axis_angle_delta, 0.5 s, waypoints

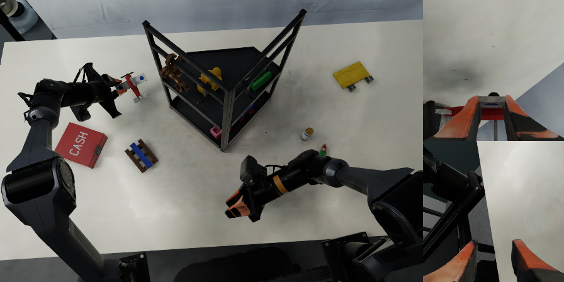R 147 9 100, -30 82 -49, 67 -19 -72, 37. L 522 301 81, 50 -44 -75, 85 41 33, 23. Camera 73 59 874, 31 -2 -95, -8 -100 -1

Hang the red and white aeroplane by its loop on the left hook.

right position: 0.0 0.0 0.0; rotation: 0.09 -1.00 0.00 0.1; gripper: 3.6
left position: -14.9 -8.7 2.7; rotation: 0.32 -0.11 -0.94 36.9; gripper: 1.7
